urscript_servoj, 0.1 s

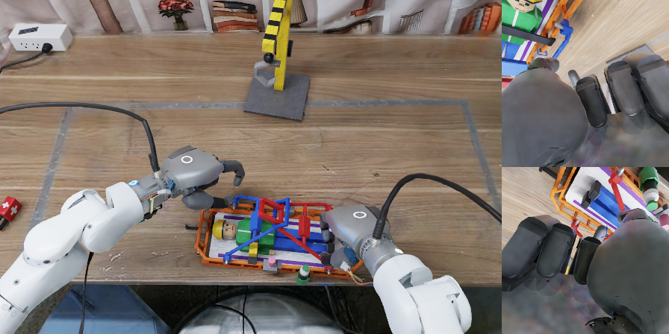R joints -86 -40 -25 -154 -82 -37 55, 324 -107 116, 1 16 -99, -99 15 2, 21, tips -33 -153 226, -29 -180 226, -10 -145 132, 11 -149 125, 27 -153 115. L joints 63 54 18 -119 37 -11 -15, 443 62 120, 5 -49 -87, 92 -32 23, 21, tips -26 150 233, -26 177 233, -4 146 139, 19 148 135, 33 153 123. Camera 38 34 879, 52 -1 -86, -2 -100 0
servoj([-1.4934, -0.7035, -0.4360, -2.6891, -1.4332, -0.6406, 0.9647]) # right
rq_move(198) # right
set_thumb([-0.033, -0.153, 0.226]) # right
set_index([-0.029, -0.180, 0.226]) # right
set_middle([-0.010, -0.145, 0.132]) # right
set_ring([0.011, -0.149, 0.125]) # right
set_little([0.027, -0.153, 0.115]) # right
servoj([1.1026, 0.9341, 0.3137, -2.0695, 0.6414, -0.1856, -0.2606]) # left
rq_move(199) # left
set_thumb([-0.026, 0.150, 0.233]) # left
set_index([-0.026, 0.177, 0.233]) # left
set_middle([-0.004, 0.146, 0.139]) # left
set_ring([0.019, 0.148, 0.135]) # left
set_little([0.033, 0.153, 0.123]) # left

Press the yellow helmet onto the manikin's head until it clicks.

servoj([-1.5919, -0.7944, -0.1833, -2.6129, -1.0587, -0.5571, 0.6879]) # right
rq_move(218) # right
set_thumb([-0.032, -0.157, 0.224]) # right
set_index([-0.028, -0.178, 0.225]) # right
servoj([1.2122, 1.0053, 0.2124, -2.3190, 0.6479, 0.0907, -0.4812]) # left
rq_move(214) # left
set_index([-0.026, 0.177, 0.232]) # left
